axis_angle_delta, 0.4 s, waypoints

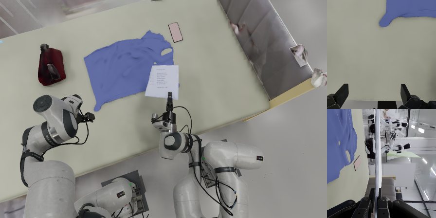R 409 -150 225, 93 -37 -4, 3 -3 100, 9. L 391 341 254, -1 0 -100, 1 -100 0, 89. Camera 76 3 1226, 25 -9 -96, -32 -95 0

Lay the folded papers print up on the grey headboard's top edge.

right position: 5.0 -11.1 7.1; rotation: -0.09 -0.10 -0.99 13.2; gripper: 0.0
left position: 0.0 0.0 0.0
